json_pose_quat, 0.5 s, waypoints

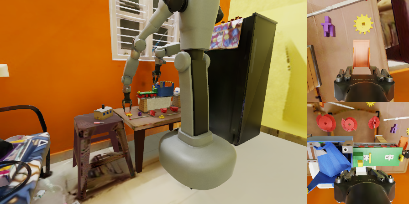R 384 97 288, 26 3 -96, 1 100 3, 28. L 424 385 24, -2 3 -100, 20 98 2, 50. Camera -814 885 450, 81 -53 -25, -54 -84 1
{"right": {"position": [0.384, 0.097, 0.288], "rotation": [0.132, 0.006, 0.991, 0.014], "gripper": 0.028}, "left": {"position": [0.424, 0.385, 0.024], "rotation": [0.011, -0.101, -0.995, -0.013], "gripper": 0.050}}

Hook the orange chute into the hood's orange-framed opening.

{"left": {"position": [0.422, 0.385, 0.023], "rotation": [0.012, -0.101, -0.995, -0.013], "gripper": 0.008}}
